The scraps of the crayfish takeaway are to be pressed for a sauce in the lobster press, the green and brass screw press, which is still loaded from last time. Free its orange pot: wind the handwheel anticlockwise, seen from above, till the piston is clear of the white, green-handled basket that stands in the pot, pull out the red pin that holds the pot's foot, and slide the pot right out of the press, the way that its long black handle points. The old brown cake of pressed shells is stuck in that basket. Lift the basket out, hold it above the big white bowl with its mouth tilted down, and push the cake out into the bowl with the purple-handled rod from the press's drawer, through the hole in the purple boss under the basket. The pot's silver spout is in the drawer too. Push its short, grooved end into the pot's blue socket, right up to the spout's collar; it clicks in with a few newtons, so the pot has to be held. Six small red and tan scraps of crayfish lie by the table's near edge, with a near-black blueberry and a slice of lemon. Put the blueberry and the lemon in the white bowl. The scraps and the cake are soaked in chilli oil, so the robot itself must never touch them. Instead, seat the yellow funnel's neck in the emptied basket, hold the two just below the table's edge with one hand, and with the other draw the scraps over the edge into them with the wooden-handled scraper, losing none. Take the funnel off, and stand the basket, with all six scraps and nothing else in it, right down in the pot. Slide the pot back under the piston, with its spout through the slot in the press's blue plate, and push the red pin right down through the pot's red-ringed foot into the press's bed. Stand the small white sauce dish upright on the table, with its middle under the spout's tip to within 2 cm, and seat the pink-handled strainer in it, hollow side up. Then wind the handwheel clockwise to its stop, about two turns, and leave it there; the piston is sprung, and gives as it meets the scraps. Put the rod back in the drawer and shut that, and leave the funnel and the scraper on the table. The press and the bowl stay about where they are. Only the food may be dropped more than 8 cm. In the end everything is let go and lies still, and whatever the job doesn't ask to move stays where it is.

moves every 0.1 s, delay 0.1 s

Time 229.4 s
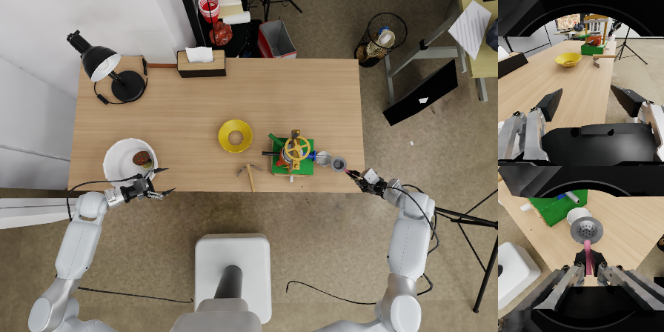C583 R608766282451575545569501573012e607688168 L422751275586537536540498408089e342710160

hold
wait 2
R489500506
R479500511
R471499515
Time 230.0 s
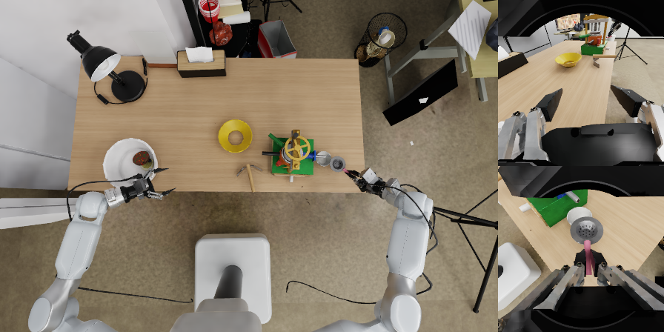C583 R605767284452576544569502572012e607688169 L422751275586537536540498408089e342710160

R473498515
R483497510
R487498508
R489499509
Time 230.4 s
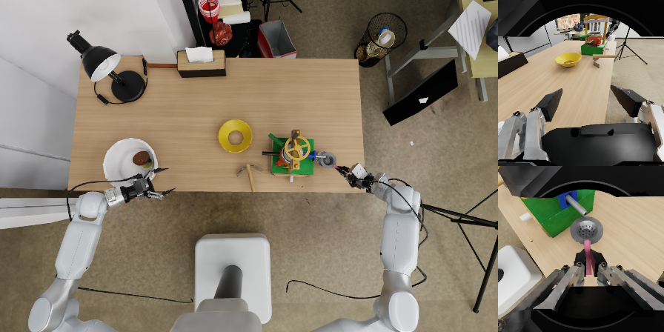C583 R597767288452576544569502572012e606688171 L422751275586537536540498408089e342710160

R486499509
R491498505
R497502502
R500505502
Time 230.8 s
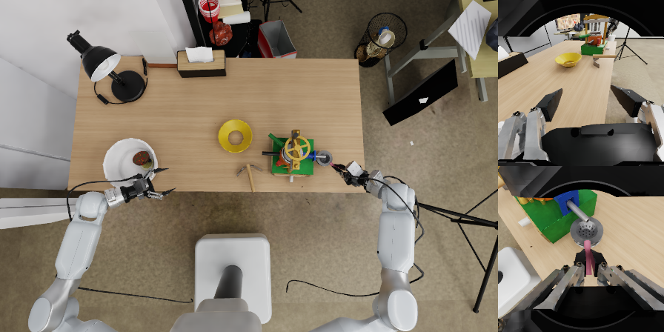C583 R594768290451575544569502573012e605688172 L422751275586537536540498408089e342710160

R501506501
R501506501
R502506501
R501507501
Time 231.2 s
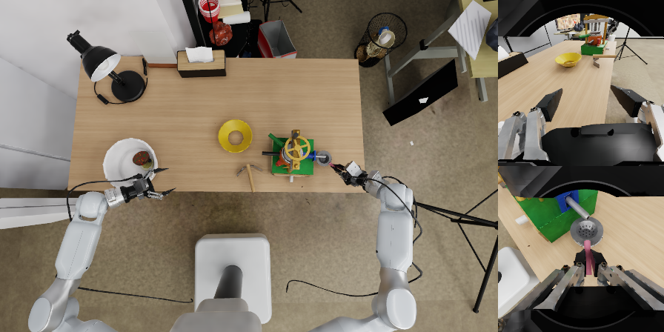C583 R593770290451575544569502573012e605689172 L422751275586537536540498408089e342710160

R501504501
R501502501
hold
hold
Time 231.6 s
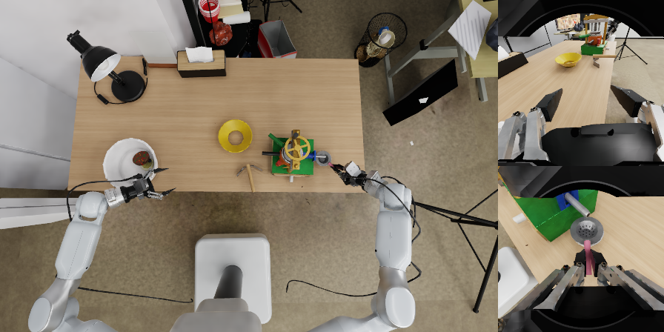C583 R593771290451575544569502573012e605689172 L422751275586537536540498408089e342710160

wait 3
R501500500501501500519
R501500500500501500519
R500500498500500500516
R500499500500500500505
hold
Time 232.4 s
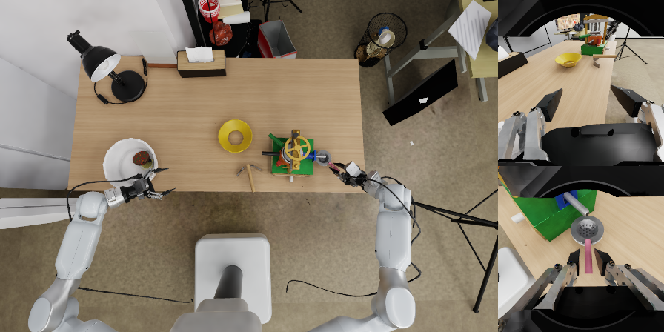C583 R594772290451575545569501572029e606689171 L422751275586537536540498408089e342710160

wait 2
R507487494
R514475487
R513467487501501501515
R505465491502502501515
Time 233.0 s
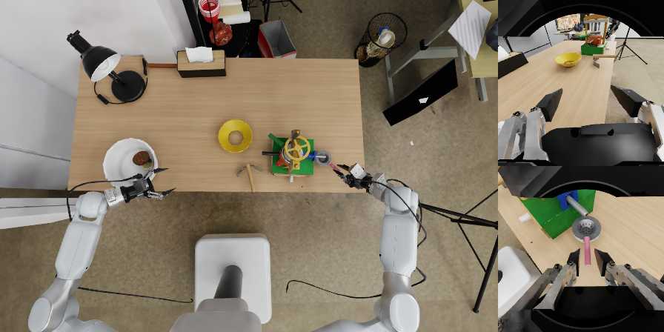C583 R598764286452575545570502571033e607687166 L422751275586537536540498408089e342710160

R485461499504506502511
R471457506506509502500
R459455508506508503500
R457454509506508503500
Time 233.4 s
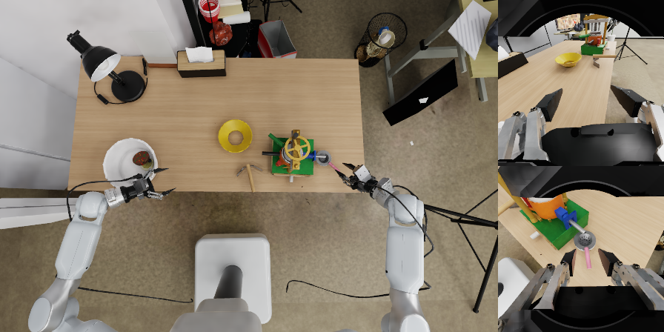C583 R591749287457571556579499562044e610684157 L422751275586537536540498408089e342710160

R459455509506509503500
R459455508506509503500
R459455507506509503500
R460455507506510502500
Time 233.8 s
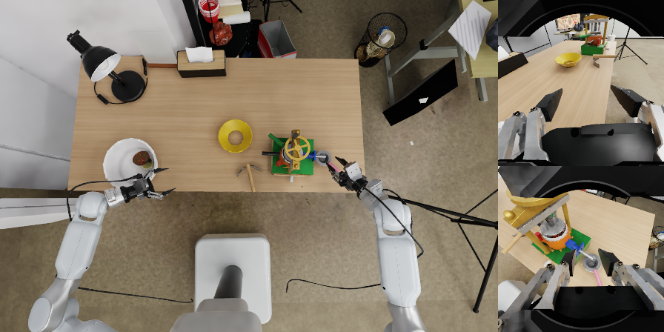C583 R577732292464565567588499548044e612684151 L422751275586537536540498408089e342710160

R461456508506510502500
R460456507506509502500
R460460508506509502500
R458464508507509502500
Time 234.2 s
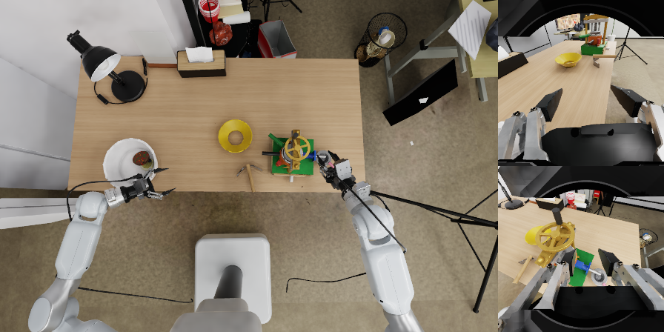C583 R564715296475558578595498532044e611683153 L422751275586537536540498408089e342710160

R460480507506510503500
R465492506505509503500
R471501504504507501500
R478505503503506501500
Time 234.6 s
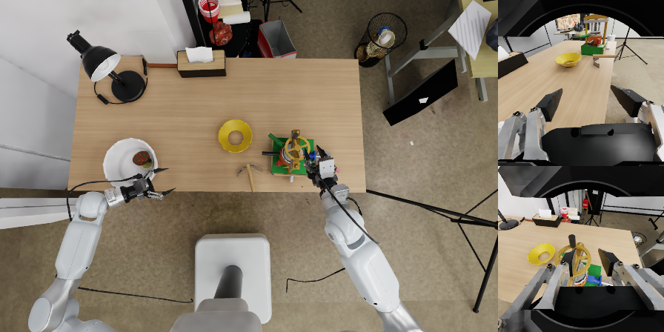C583 R552708299485550585598499518044e610682159 L422751275586537536540498408089e342710160

R481507502502505501500
R485508501501504501500
R487508500501503501500
R490507501501503501500
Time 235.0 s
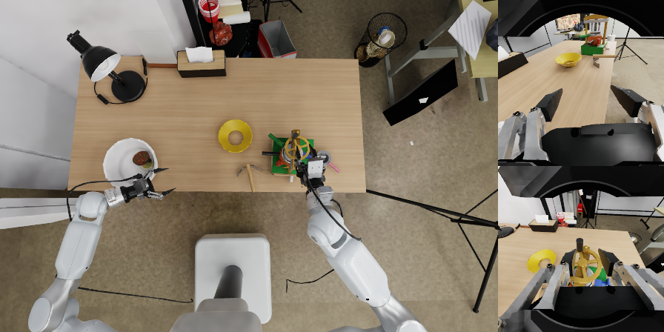C583 R546709301491547588599500510044e608682164 L422751275586537536540498408089e342710160

R490507501
R490507501500502501500
R492506501501503501500
R491506500
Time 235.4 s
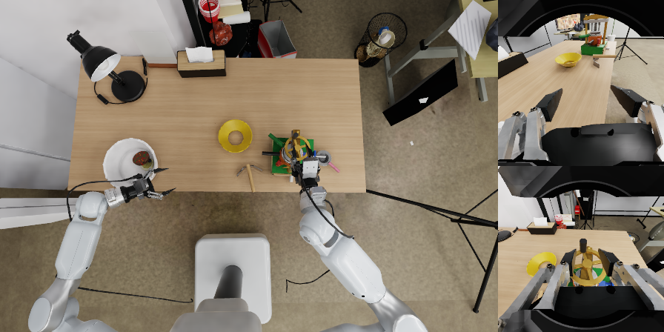C583 R544710302494545589600501506044e607682166 L422751275586537536540498408089e342710160

R495505499
R498504499
R499504499
R499504499
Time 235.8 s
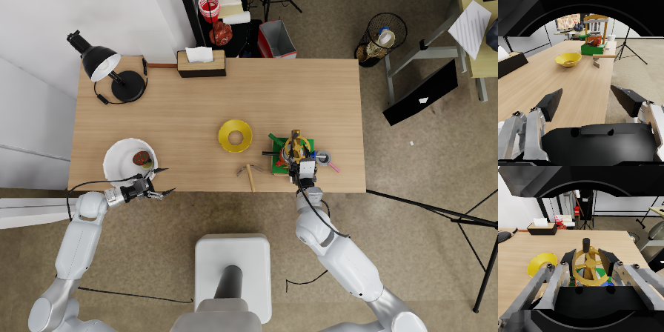C583 R542711301494545589600501506044e607682168 L422751275586537536540498408089e342710160

R499503500
R499503500
R500502500
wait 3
R500506510
R501510520
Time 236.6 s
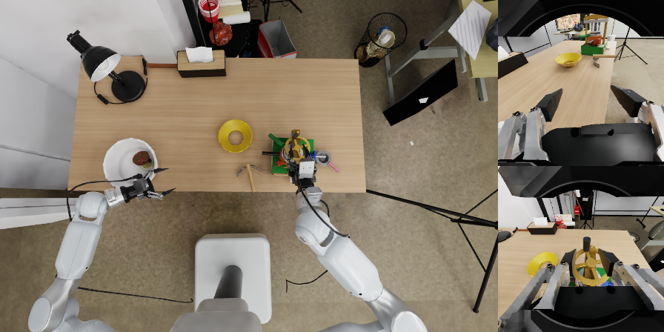C583 R542712303494545589600502506044e606683169 L422751275586537536540498408089e342710160

R501512524
R502511522
R501508517
R500506512
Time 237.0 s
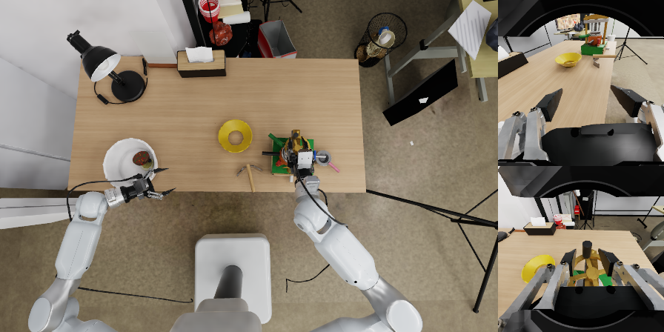C583 R542717311494545589600502506044e604683174 L422751275586537536540498408089e342710160

R500502506500501500460
R500501502500500500460
R500500501500500500466
R500500501500500500482
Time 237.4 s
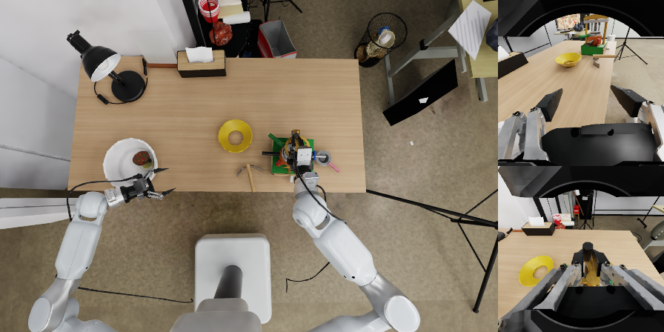C583 R542717312494545589600502506018e604683176 L422751275586537536540498408089e342710160

R500500501501500500482
R500500501501500500482
R509500502
R517500503
R524500501
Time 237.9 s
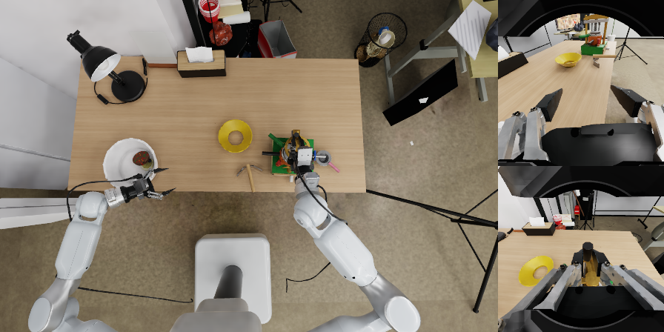C583 R544717313493545589600502507018e604683174 L422751275586537536540498408089e342710160

R525500497
R524500491
R522500487
R517500485
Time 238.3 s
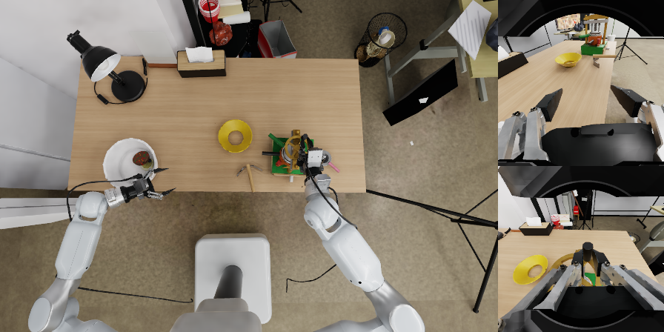C583 R552717310493545589600502507018e607684168 L422751275586537536540498408089e342710160

R512500486e506505484
R509500488e505505487
R505500493
R504500493
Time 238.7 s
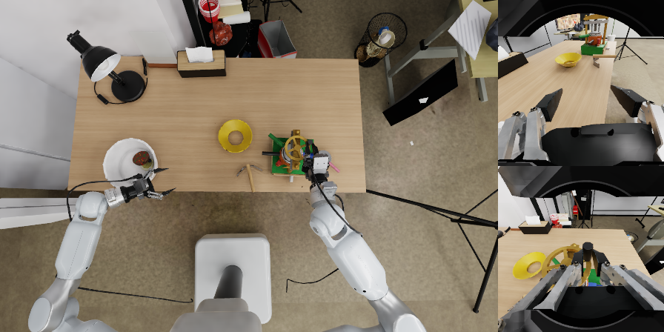C583 R555717305493545589600502507018e609685163 L422751275586537536540498408089e342710160

R503500493
R503500492
R502500492
R502500492
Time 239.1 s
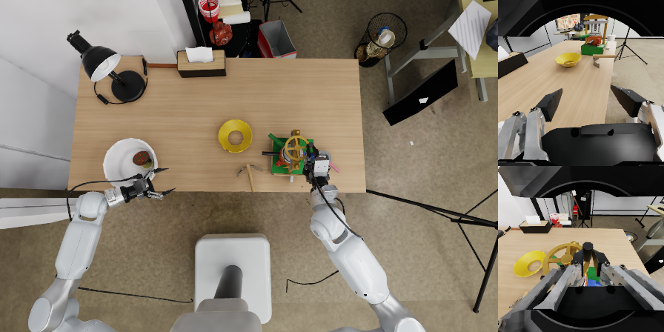C583 R555717303494545589600502506018e610685160 L422751275586537536540498408089e342710160

R502500493
R502500495
R502500498
R502500499
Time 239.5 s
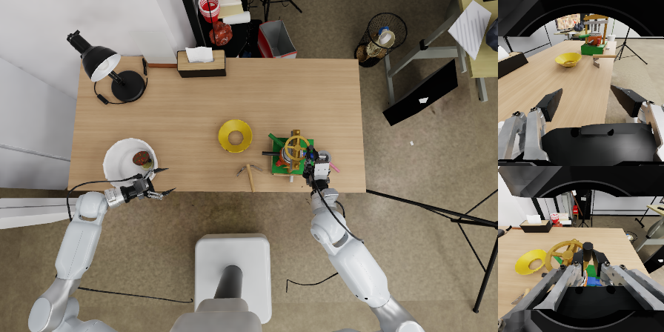C583 R555717301493545589600502507018e610685158 L422751275586537536540498408089e342710160

R502500500
R502500500
R502500500
R502500500
R502500500
R502500500
R502500500
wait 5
R498500492
R495500483
R490500481
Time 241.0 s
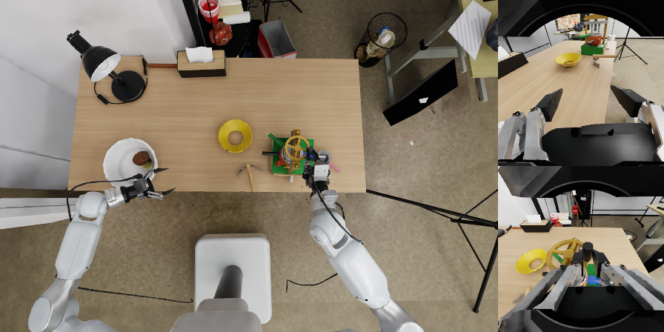C583 R554717298494545589600502506018e610685157 L422751275586537536540498408089e342710160

R486500483
R483500487
R480500490
R477500494
